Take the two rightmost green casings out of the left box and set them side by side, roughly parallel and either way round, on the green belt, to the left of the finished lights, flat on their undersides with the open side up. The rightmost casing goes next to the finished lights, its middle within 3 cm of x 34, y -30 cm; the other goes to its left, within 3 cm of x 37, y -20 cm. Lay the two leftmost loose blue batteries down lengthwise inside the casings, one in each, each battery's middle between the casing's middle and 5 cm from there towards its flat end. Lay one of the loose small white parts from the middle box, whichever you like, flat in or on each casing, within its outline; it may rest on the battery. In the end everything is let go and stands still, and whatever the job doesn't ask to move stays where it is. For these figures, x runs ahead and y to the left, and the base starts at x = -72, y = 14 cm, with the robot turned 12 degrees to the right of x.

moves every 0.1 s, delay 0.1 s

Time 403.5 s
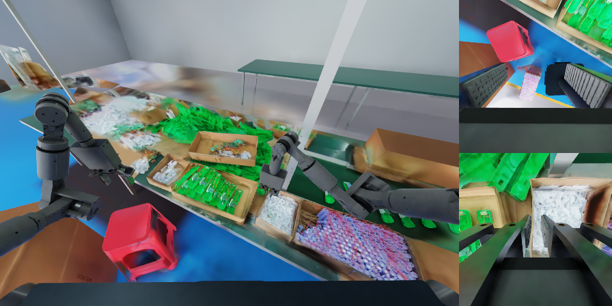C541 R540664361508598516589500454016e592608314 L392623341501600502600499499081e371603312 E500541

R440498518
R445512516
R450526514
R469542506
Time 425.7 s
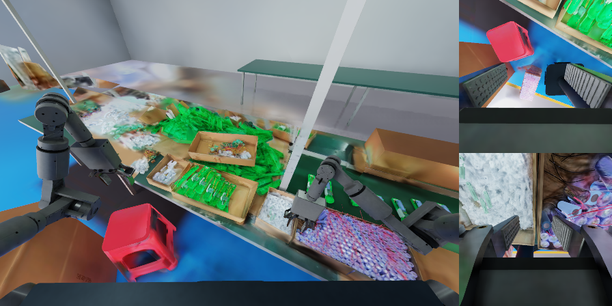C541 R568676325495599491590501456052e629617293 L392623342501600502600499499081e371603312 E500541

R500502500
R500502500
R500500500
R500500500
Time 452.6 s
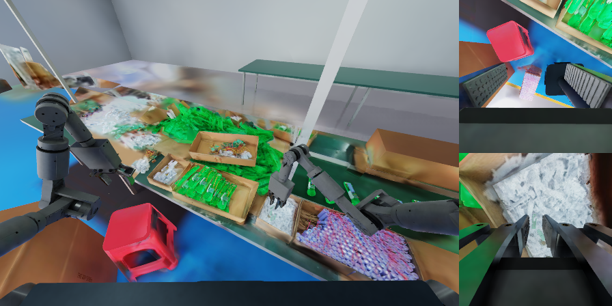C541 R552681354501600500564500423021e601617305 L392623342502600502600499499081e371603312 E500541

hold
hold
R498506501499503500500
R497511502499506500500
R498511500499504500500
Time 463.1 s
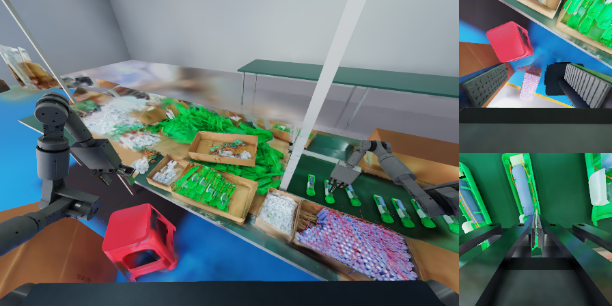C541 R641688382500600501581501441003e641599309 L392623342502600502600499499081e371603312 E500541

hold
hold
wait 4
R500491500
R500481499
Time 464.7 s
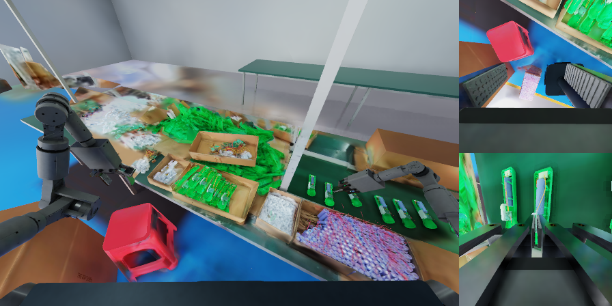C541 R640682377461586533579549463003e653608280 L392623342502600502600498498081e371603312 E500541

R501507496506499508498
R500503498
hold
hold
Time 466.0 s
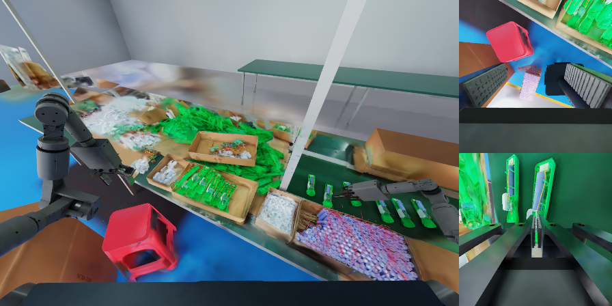C541 R638684372452579539574560470003e651613272 L392623342502600502600498499081e371603312 E500541

hold
R498500504
R496500508
R495501509
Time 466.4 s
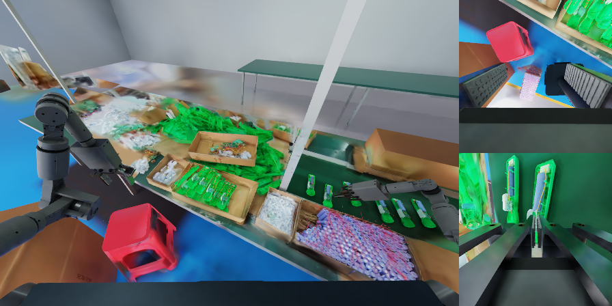C541 R638684373452579539574560470003e651613273 L392623342502600502600498499081e371603312 E500541

R495501509
R497500505
hold
hold
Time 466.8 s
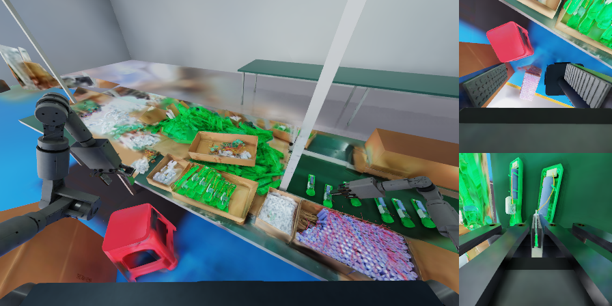C541 R636684375452579539574560470003e650613275 L392623342502600502600498499081e371603312 E500541

hold
R500501499
R500502499
R500502499
R499502499
R499502498
R500501499
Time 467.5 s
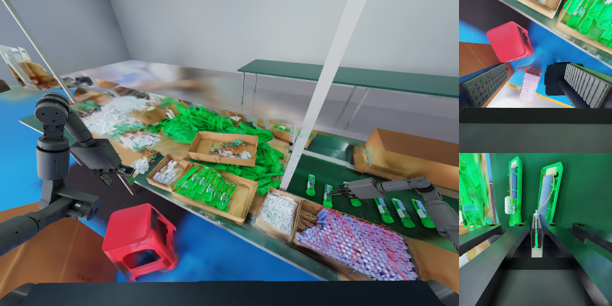C541 R636684375452578539574560469003e650613275 L392623342502600502600498499081e371603312 E500541

R500502499
R500502499
R500502500
hold
R499501500
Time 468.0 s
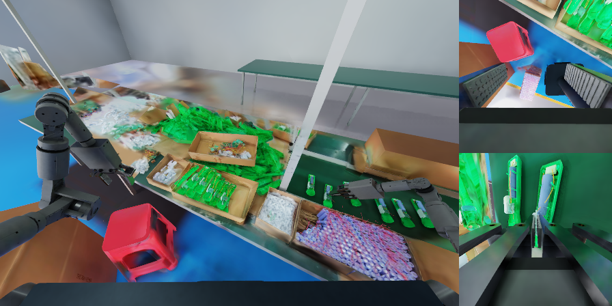C541 R635685375452578539574560470003e650613275 L392623342502600502600498499081e371603312 E500541

R500502500
hold
hold
hold
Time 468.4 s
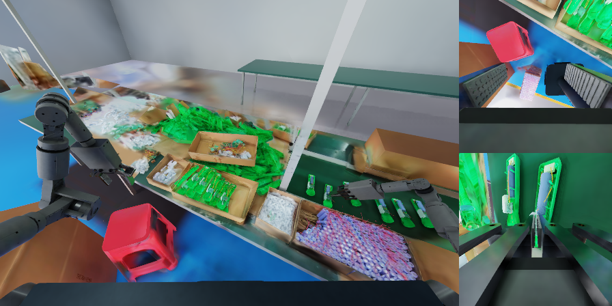C541 R636686375452579539574560469003e650613275 L392623342502600502600498499081e371603312 E500541

hold
R499501499
R499502499
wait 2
R500500500500500499514
R500500500500500499506
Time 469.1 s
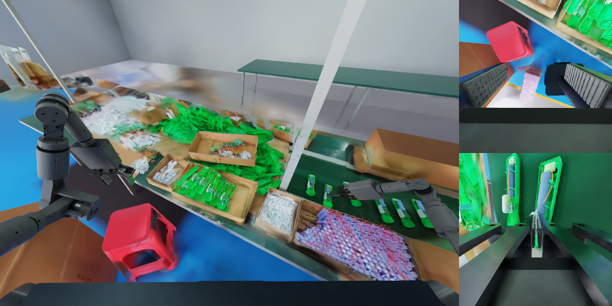C541 R635686375452579539574560469003e649613275 L392623342502600502600498499081e371603312 E500541

R500500500500500500508
R500499500
hold
hold
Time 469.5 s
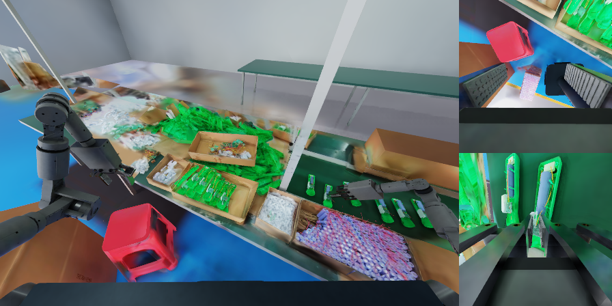C541 R635686375453579539574560470010e649613275 L392623342502600502600498499081e371603312 E500541

hold
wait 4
R504492499498500498500
R508485498496501495500
R506488505493502488512
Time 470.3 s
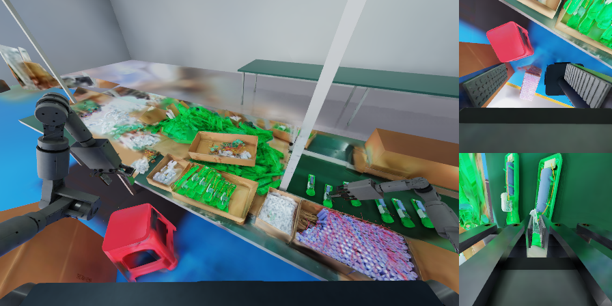C541 R635685374454581537575558467010e650612276 L392623342502600502600498499081e371603312 E500541

R502493512489502482512
R500495516486502479521
R500495520485502477515
R502499521486502478528
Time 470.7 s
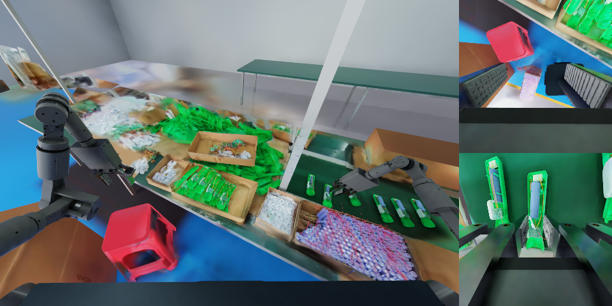C541 R638683378481596522585527455027e651606287 L392623342502600502600499499081e371603312 E500541

R503504519487502479521
R500501513493501488514
R495498506
hold
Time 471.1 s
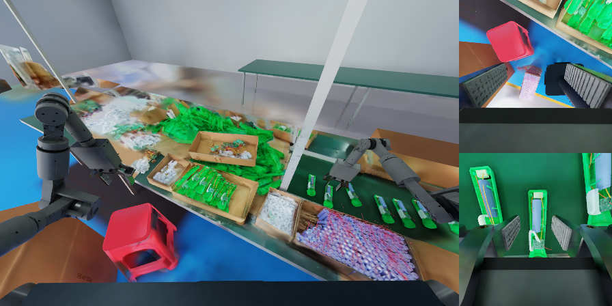C541 R638683384505600508587500451051e643600305 L392623342502600502600498499081e371603312 E500541

hold
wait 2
R506507499503499499500
R511515498506498497500
R507520496505498497500
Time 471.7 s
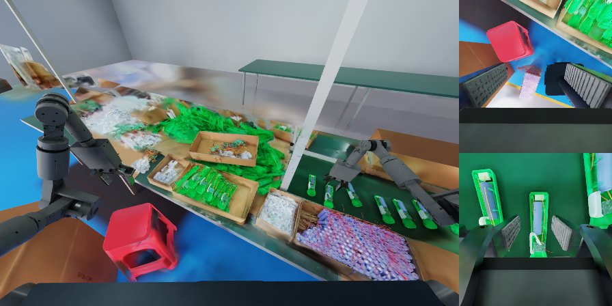C541 R640685384506599512587500452051e644601303 L392623342502600502600498499081e371603312 E500541

R502521496503499498500
R500516498501500499495
R499511498500500500495
R500506500500500501487
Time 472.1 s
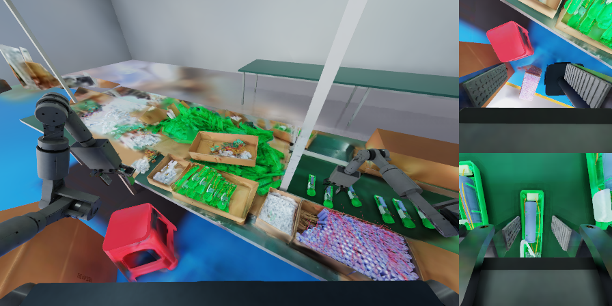C541 R642692384508598516588500452048e644605298 L392623342502600502600498499081e371603312 E500541

R500503500500500500491
R500501500500500500486
R500500500500500500492
R500499500500500500495
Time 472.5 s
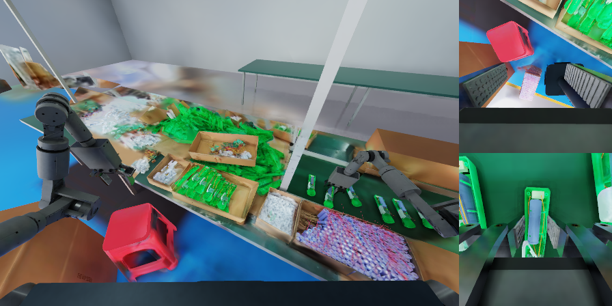C541 R642693384508598516588501452033e644605298 L392623342502600502600498499081e371603312 E500541

R500499501
R502498506500498500500
R503498511
R505499515500497500506
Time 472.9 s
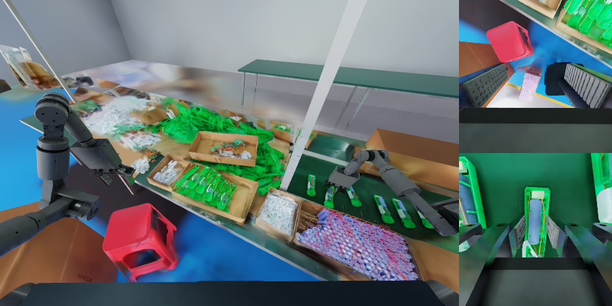C541 R642693385508598516588501453032e643604300 L392623342502600502600498498081e371603312 E500541

R505499517500496500500
R504500516500497500500
R503500514500498500500
R501500509
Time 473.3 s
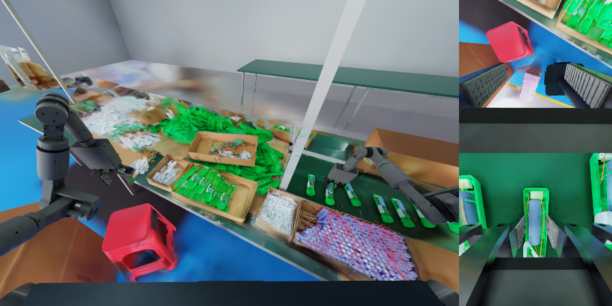C541 R644693391507598516590500457032e641601306 L392623342502600502600498499081e371603312 E500541

R500501503
R500501501500500500517
R500500501500500500517
R499500501500500500513
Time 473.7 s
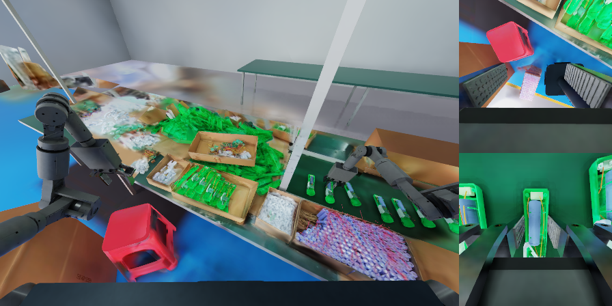C541 R645694393507598516591500458039e640600307 L392623342502600502600498499081e371603312 E500541

hold
hold
hold
R500483500
R500466500
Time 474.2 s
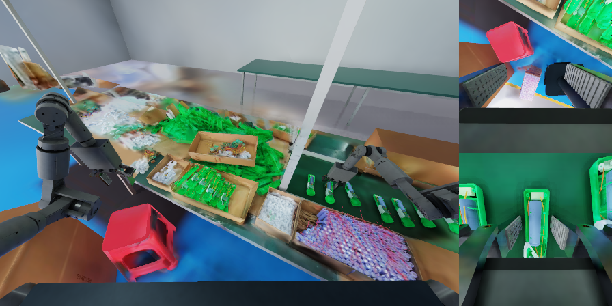C541 R644693392507599515591500458047e640600308 L392623342502600502600498499081e371603312 E500541

R499467495496495501493
R497470490493490501493
R494482484488484502480
R492495478484479504486
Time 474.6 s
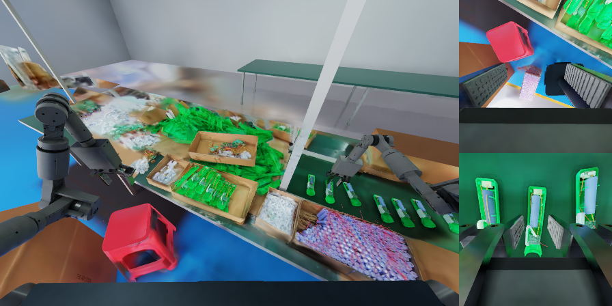C541 R643680389504600507595498469036e643595310 L392623342502600502600498499081e371603312 E500541

R491498481485481504479
R492499483486483503490
R493509488491489502490
R495518495496495501500
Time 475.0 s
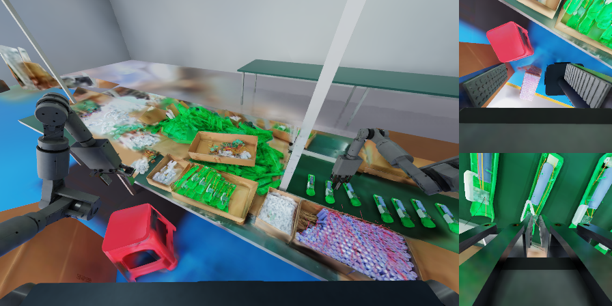C541 R641680381501599486600499496010e638587319 L392623342502600502600498499081e371603312 E500541

R497512498498497501500
R497502500
hold
hold
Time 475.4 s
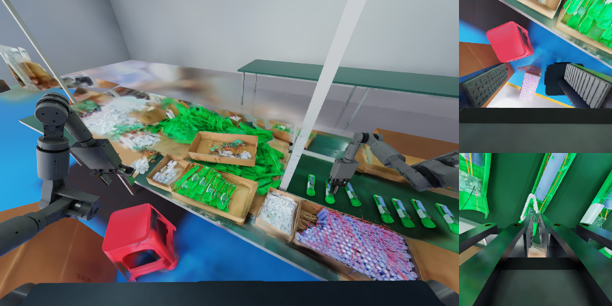C541 R640685378501598482600499500009e635587322 L392623342502600502600498499081e371603312 E500541

hold
R501500502501492500500
R502499504502484500500
R502500505502484500500
R502502505502485500500
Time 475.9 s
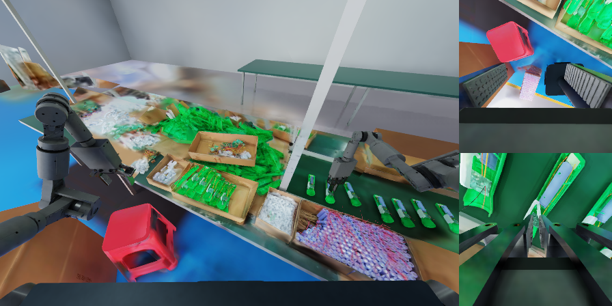C541 R639684381502599485599500516009e635587321 L392623342502600502600498499081e371603312 E500541

R501501502501492500500
hold
hold
hold
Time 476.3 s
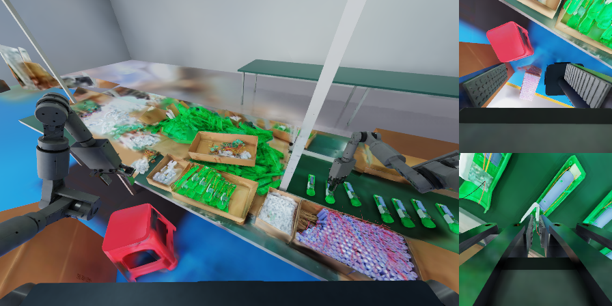C541 R640684381503599487597500526009e635587321 L392623342502600502600498499081e371603312 E500541

hold
R501501501
R503501501
hold
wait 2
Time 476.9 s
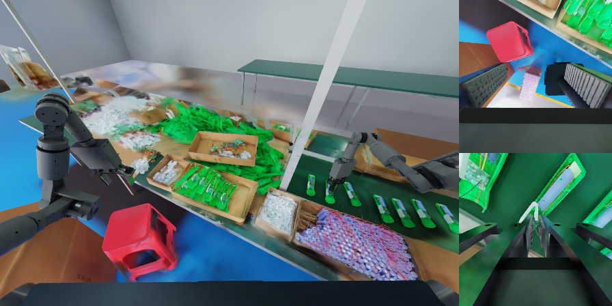C541 R640685381503599486597500525009e635587321 L392623342502600502600498499081e371603312 E500541

hold
R500501500
R500502500
R500502500
R500502500
R500502500
R500502501
